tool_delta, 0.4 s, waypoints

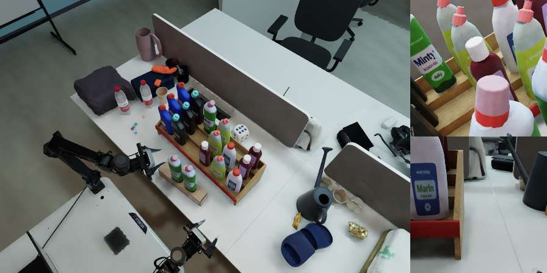R 28 1190 262, 73 3 68, 68 -2 -73, 88. L -190 1034 538, 87 22 45, 33 41 -85, 57. Camera 1364, 0 85 53, 100 -1 0

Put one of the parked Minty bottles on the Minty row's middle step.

R500500500 L510521493500502499501
